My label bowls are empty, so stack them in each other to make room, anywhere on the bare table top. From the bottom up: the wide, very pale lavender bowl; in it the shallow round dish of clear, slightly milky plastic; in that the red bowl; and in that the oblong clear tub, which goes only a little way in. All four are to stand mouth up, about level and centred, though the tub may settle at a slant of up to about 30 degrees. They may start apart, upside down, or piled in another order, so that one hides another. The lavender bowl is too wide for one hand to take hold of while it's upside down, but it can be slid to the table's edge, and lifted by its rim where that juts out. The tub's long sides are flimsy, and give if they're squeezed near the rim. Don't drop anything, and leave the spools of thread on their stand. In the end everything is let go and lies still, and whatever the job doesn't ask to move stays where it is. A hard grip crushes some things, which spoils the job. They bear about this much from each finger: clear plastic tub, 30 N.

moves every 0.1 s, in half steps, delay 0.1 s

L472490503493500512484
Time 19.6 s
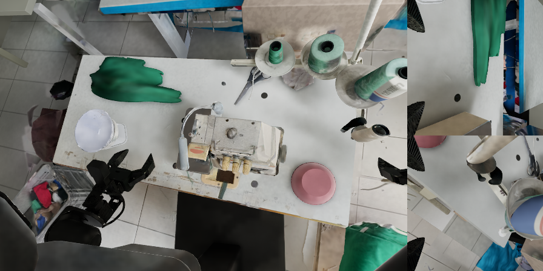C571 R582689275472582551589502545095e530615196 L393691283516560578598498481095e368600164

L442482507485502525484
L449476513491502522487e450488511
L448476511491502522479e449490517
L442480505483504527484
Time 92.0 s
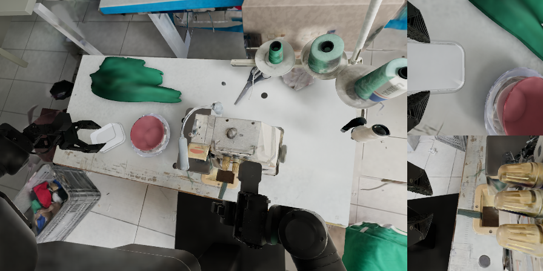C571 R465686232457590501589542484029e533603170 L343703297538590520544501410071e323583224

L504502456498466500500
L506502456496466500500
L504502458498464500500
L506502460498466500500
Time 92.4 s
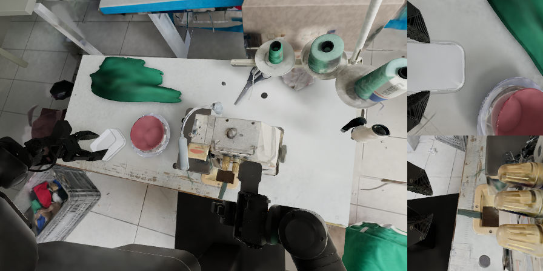C571 R465686232457590501589542484029e533603170 L344703290531590531569501428071e319575218

L504504458496466500500
L504502462498466500500
L504502462498466500500
L506500462498464500500
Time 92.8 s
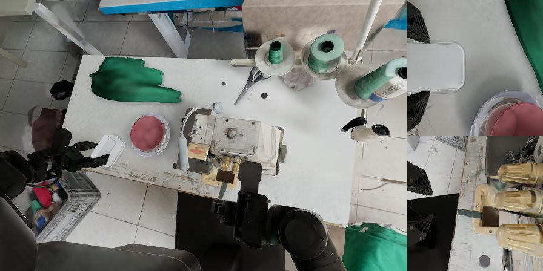C571 R465686232457590501589542484029e533603170 L344703282522591537586500449071e317570216

L506500462500464500500
L506500462500466500500
L506502460498466498500
L506500464500464498500
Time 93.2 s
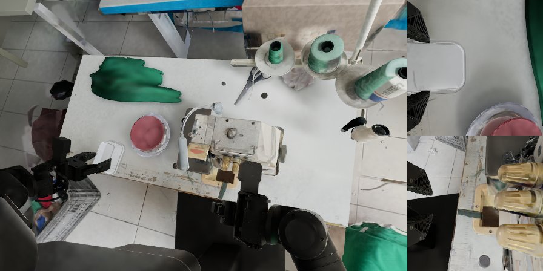C571 R465686232457590501589542484029e533603170 L345703276511591541596500474071e316568215

L506502464500464500500
L508504464498468500500
L510504469500472498500
L507502478500478498500e505512472
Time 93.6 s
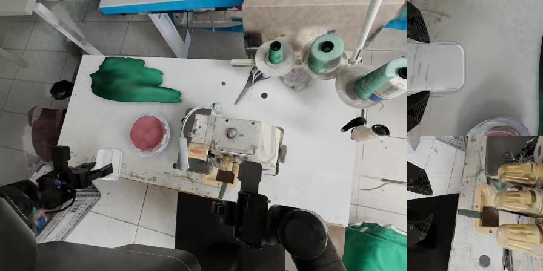C571 R465686232457590501589542484029e533603170 L345703269501590543600501497071e317568212

L505502486500488498500
L502504494500494500500
L500510498500496500500
L500512500500496500500
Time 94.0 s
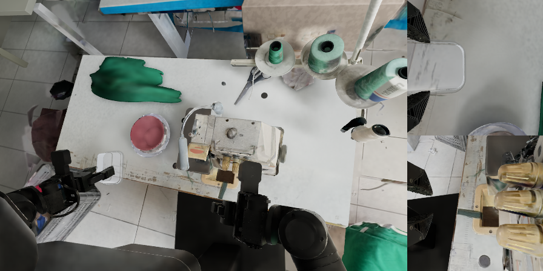C571 R465686232457590501589542484029e533603170 L346704267499591542600500503071e317570208

L500512500500496500500
L500514498502496500500
L498510498
L498504500
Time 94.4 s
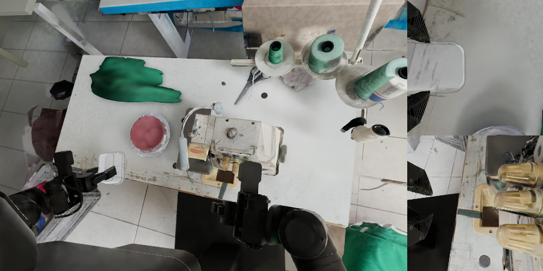C571 R465686232457590501589542484029e533603170 L346707266498591542600500506071e319573206

L498500504
L500500504500498500524
L500500504500498500524
L500500504500500500520
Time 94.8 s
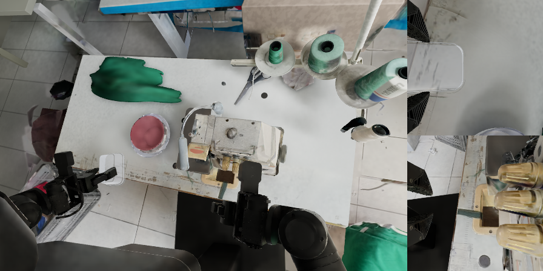C571 R465686232457590501589542484029e533603170 L346707266497591542600500506086e319573205

L500500502500500500509
hold
hold
hold
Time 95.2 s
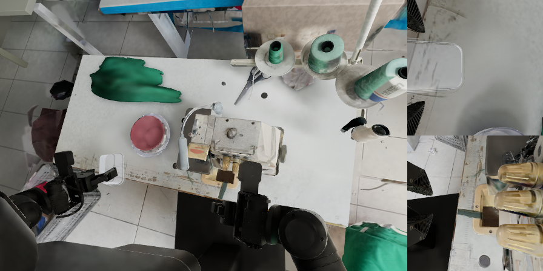C571 R465686232457590501589542484029e533603170 L346707267497591542600500506095e319573205

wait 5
L501486482507508512500
L500472462511518523500
L509478447509522526500
L508486454511522525500
L508490466513520525500
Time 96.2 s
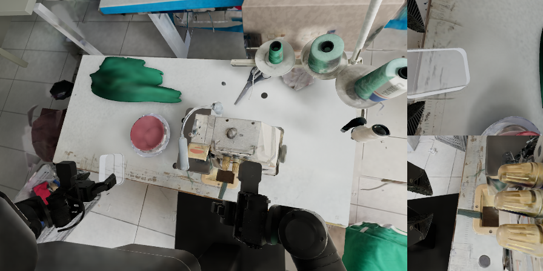C571 R465686232457590501589542484029e533603170 L345702261487584553598520493095e319572203

L508494466511520525500
L507496472511520525500
L503498476511520525500
L503500480513520525500
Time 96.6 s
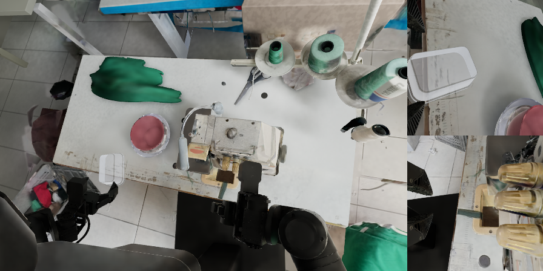C571 R465686232457590501589542484029e533603170 L346700256480575563590539482095e321576198

L501500480513520527500
L501504480511518527500
L501504484511520527500
L503504486513520527500
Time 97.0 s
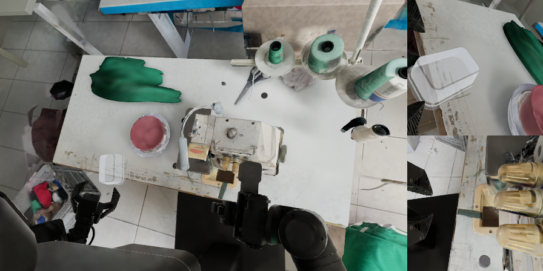C571 R465686232457590501589542484029e533603170 L346700253476564573577559474095e325581192

L501506486513520527500
L501508488513520525500
L500508492513520527500
L500510492513520527500
